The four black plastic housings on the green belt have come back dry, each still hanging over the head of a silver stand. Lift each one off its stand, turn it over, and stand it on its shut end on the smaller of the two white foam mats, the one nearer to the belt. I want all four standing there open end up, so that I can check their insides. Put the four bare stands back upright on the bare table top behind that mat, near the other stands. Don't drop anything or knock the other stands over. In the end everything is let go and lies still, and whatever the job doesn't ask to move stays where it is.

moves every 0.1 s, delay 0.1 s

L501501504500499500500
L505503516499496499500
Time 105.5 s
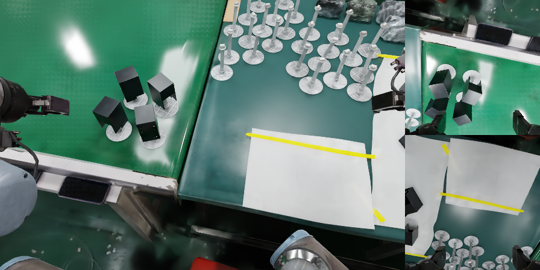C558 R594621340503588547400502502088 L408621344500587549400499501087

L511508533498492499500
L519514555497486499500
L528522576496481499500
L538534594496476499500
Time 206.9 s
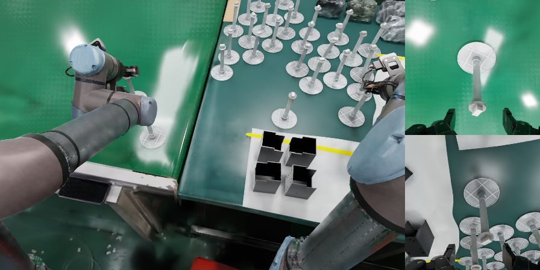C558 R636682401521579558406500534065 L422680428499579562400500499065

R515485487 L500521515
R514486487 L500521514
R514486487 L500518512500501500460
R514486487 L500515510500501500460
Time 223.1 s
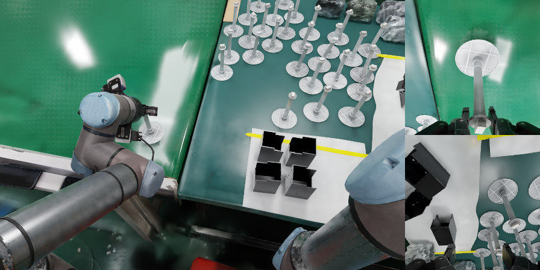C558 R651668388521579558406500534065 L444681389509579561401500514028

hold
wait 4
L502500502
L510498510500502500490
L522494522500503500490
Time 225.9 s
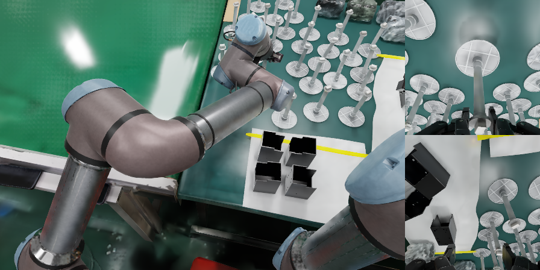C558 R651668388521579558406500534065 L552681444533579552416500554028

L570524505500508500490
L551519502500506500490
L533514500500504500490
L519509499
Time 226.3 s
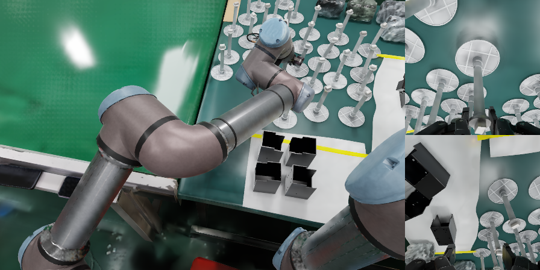C558 R651668388521579558406500534065 L570686445537579550420500560028

L510506499
L505505499
L502504500
L501504500
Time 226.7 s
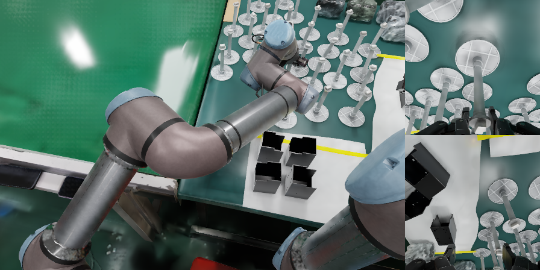C558 R651668388521579558406500534065 L574687445538579549420500561028

L500503500
L500502500
hold
hold
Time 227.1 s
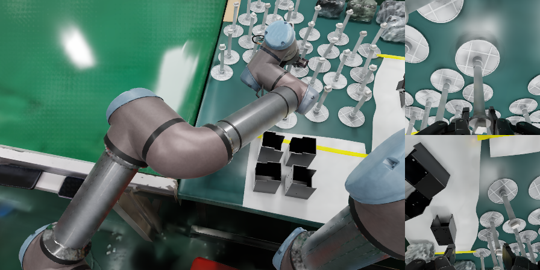C558 R651668388521579558406500534065 L574688445538579549421500561028

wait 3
L500502500
L500505500
L500511500
L500517500
L500519500
L500518500
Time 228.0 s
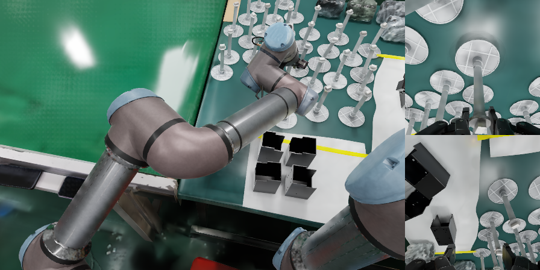C558 R651668388521579558406500534065 L574690445538579549421500561028

L500515500
L500511500
L498505498500500500540
L497500497500500500540
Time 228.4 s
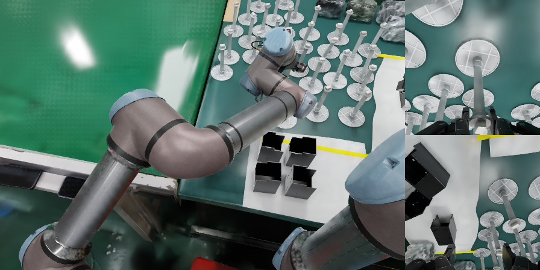C558 R651668388521579558406500534065 L574693445538579549421500561028

L495494494500500500540
L494487492500500500540
L493481490500500500540
L492478488500500500539
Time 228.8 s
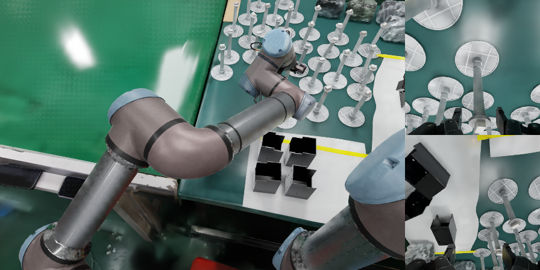C558 R651668388521579558406500534065 L573694444537579549421500561056

L492477487500500500524
L491477487500500500519
L491477487500500500515
L491477487
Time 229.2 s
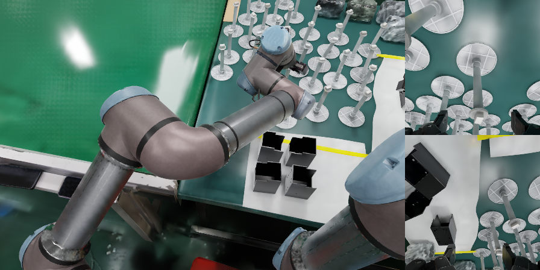C558 R651668388521579558406500534065 L571689441537579548421500561085

L491477487
L492477487
L493480489
L494483490
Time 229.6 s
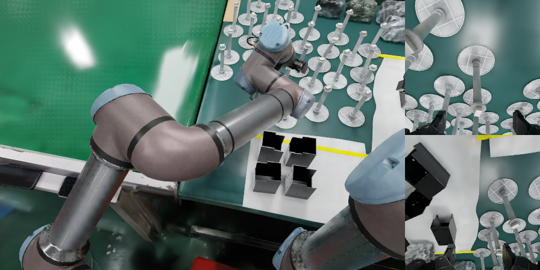C558 R651668388521579558406500534065 L568684438537579548421500561087

L496487493
L497491495
L498493497
L499495498
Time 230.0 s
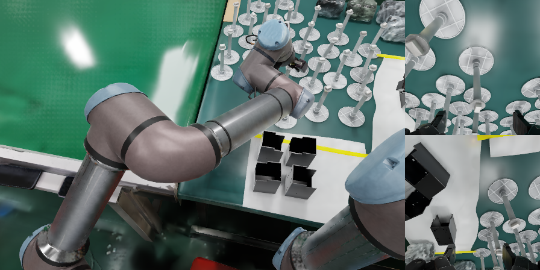C558 R651668388521579558406500534065 L567682437537579548421500561087

L499496499
L500496500
L500497500
L500498500
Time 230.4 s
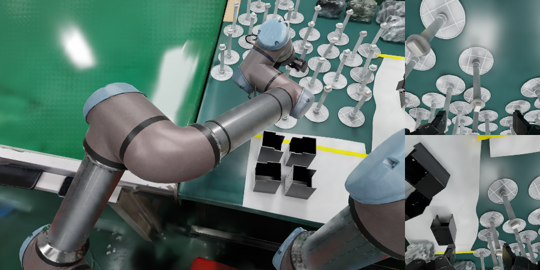C558 R651668388521579558406500534065 L567681436537579548421500561087

hold
hold
hold
hold
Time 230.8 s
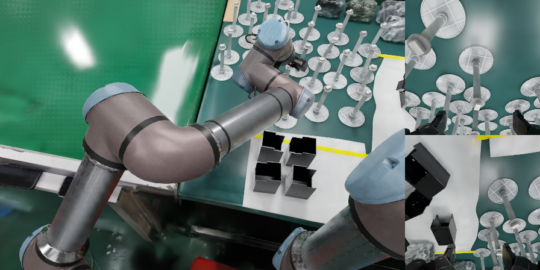C558 R651668388521579558406500534065 L567680436537579548421500561087

hold
hold
hold
hold
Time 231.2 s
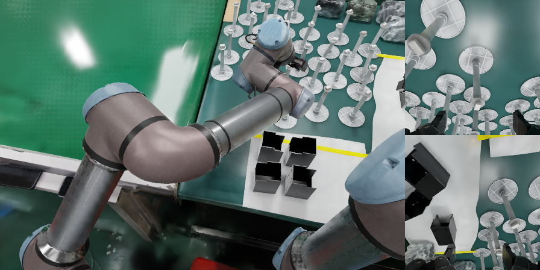C558 R651668388521579558406500534065 L567680436537579548421500561087

hold
hold
hold
hold
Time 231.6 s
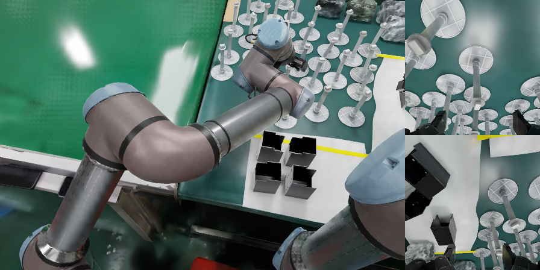C558 R651668388521579558406500534065 L567680436537579548421500561087

hold
hold
hold
hold
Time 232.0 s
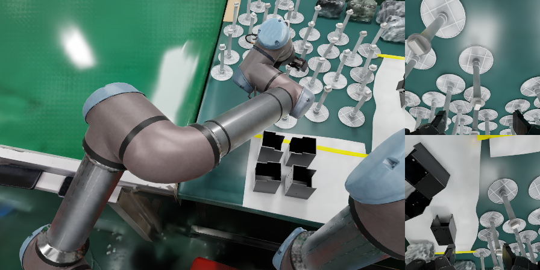C558 R651668388521579558406500534065 L567680436537579548421500561087

done
